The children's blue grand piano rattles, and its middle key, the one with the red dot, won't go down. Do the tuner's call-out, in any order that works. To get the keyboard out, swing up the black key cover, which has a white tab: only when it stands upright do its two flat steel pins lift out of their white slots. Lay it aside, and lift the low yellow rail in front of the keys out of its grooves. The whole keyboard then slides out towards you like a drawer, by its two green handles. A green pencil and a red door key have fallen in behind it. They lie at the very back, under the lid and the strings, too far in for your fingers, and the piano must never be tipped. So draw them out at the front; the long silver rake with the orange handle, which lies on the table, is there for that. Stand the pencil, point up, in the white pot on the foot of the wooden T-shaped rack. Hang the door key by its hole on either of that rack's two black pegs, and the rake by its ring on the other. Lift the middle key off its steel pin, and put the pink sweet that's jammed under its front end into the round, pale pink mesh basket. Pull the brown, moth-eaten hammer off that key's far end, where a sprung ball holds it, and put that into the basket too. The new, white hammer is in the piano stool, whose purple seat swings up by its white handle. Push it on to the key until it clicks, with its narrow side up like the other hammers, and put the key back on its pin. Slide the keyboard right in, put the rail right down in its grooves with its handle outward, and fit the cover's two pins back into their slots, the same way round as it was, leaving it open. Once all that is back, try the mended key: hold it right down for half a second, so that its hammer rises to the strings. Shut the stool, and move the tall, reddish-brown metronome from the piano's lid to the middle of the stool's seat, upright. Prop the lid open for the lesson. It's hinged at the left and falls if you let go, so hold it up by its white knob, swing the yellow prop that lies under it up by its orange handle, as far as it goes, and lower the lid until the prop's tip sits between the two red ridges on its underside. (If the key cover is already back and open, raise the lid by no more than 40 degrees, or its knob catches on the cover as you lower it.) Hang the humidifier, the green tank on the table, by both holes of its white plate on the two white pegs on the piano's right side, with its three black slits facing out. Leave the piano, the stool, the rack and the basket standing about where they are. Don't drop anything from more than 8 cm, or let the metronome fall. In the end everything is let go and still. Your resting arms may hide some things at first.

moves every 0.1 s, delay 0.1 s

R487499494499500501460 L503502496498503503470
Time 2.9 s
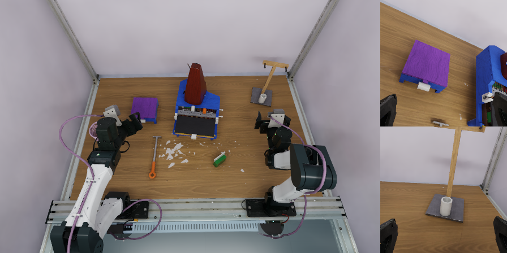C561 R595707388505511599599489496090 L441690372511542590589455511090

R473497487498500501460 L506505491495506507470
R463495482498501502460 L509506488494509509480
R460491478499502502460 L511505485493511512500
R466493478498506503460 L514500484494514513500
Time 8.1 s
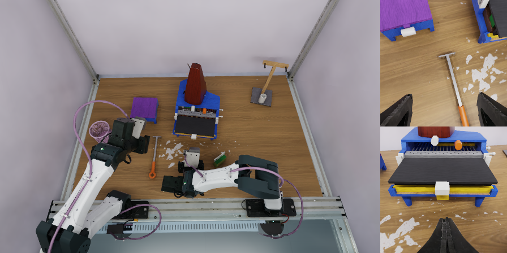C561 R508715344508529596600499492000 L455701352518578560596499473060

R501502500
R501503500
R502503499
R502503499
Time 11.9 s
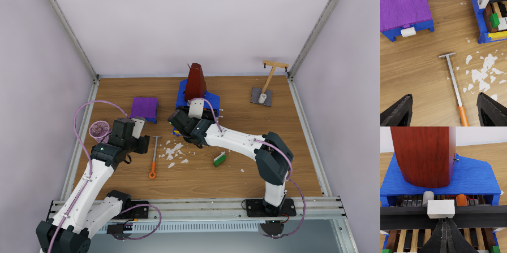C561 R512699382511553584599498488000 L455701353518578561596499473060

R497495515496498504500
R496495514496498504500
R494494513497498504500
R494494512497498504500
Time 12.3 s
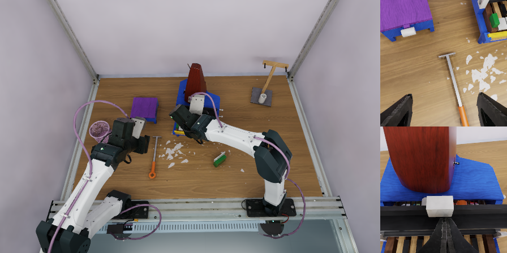C561 R513700386511556582599498488000 L455701353518578561596499473060

R495494510498498504500
R495494508498498504500
R495493506499498504500
R494493506499498504500
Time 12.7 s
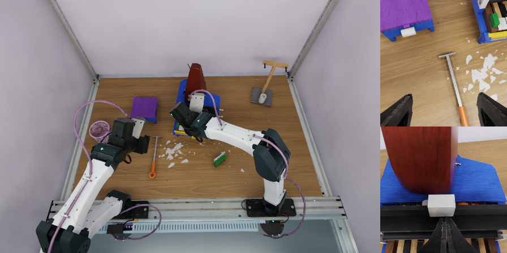C561 R513700387511558581599498488000 L455701353518578561596499473060

R494493506500498504500
R494492506500498504500
R495493505500498503500
R496495504
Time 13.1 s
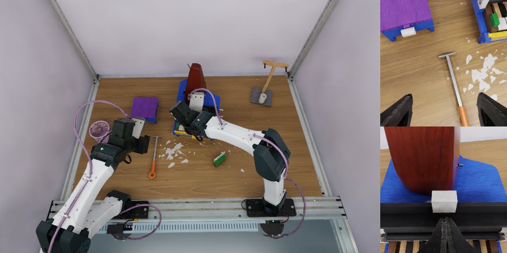C561 R512699388509558581599499489000 L455701353518578561596499473060

R498498502
hold
hold
hold
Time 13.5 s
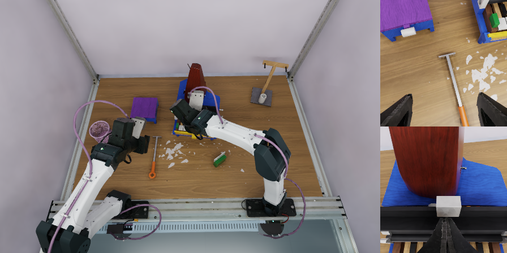C561 R511698388507559580600500491000 L455701353518578561596499473060

hold
R500500501501501501538
R500500501501501501538
R500500500501501500530
hold
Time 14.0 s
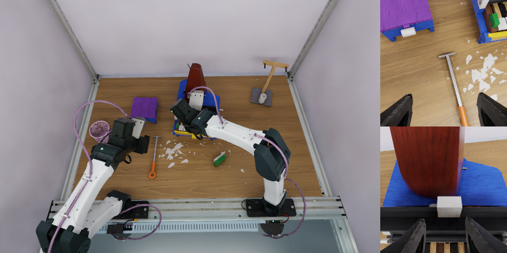C561 R511698389507559581600501491037 L455701353518578561596499473060

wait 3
R503499504499501500500
R504499507497501500500
R504498509496501500500
R504497509495501500500
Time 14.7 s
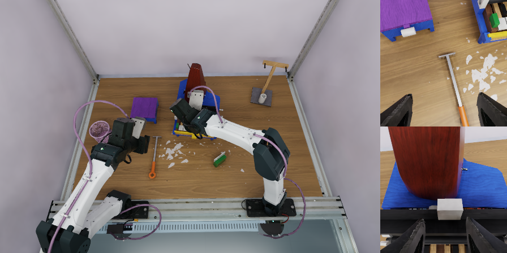C561 R511698390508559581599501490038 L455701353518578560596499473060

R503499506494499500500
R502501504493499500500
R501503502493498500500
R500503500494498500500
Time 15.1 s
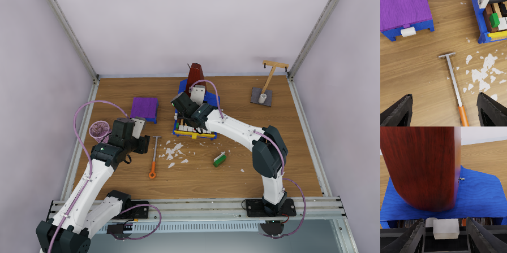C561 R512697394509560579599501488038 L455701353518578560596499473060

R500504497495498500500
R499503495496498500500
R499502496497498500500
R499501497497498500500
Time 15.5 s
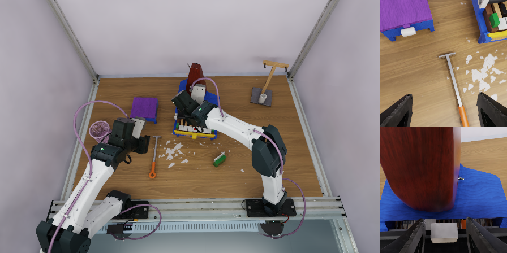C561 R513698394509563577599501488038 L455701353518578560596499473060

hold
hold
hold
hold
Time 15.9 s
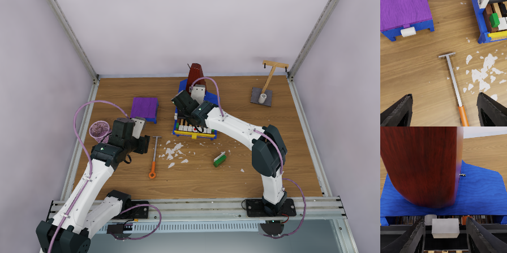C561 R513698393508565576599501489038 L455701353518578560596499473060

hold
hold
R500498500501500500462
R500498500501500500462
R500499500501500500478
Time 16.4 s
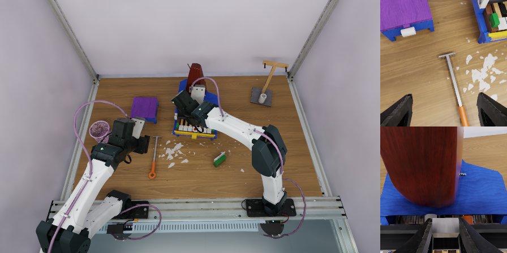C561 R512698393507565576599501490022 L455701353518578560596499473060

R501499501501501500479
R501499501501501500479
R501499501501501500479
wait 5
R501498498503500499490
R501498495506500499490
R501497493508501499490
R502496492510501499490
R502496492510501499490
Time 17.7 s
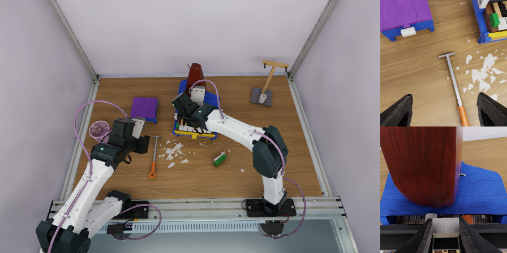C561 R512698392508561578599501489022 L455701353518578560596499473060

R503496491510500499490
R503496493508500499490
R502497495505500499490
R502493497
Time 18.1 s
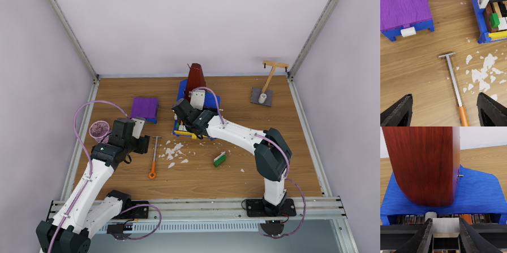C561 R512697390508555583599501489022 L455701353518578560596499473060

R502488498
R502481497
R502475497
R502467496
R503462496
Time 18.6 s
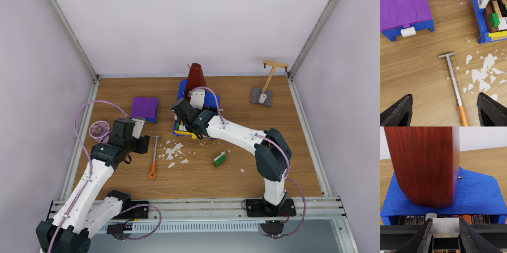C561 R512695390509554584599501489022 L455701353518578560596499473060

R503468495
R503476495
R504484494
R503486495
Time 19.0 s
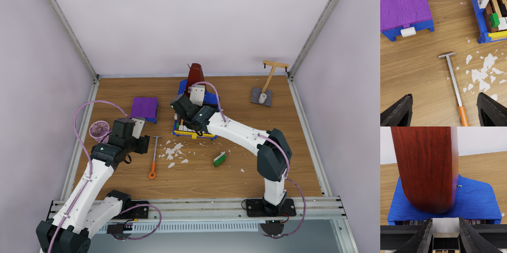C561 R512691391509554583599500489022 L455701353518578560596499473060

R502484495
R502484496
R501484496
R500485497
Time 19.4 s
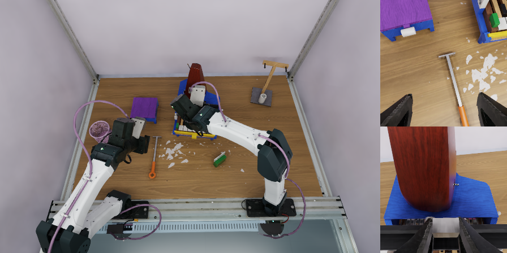C561 R513690390510555583599499489022 L455701353518578560596499473060

R499490498
R499497499
R499503500
R499505501
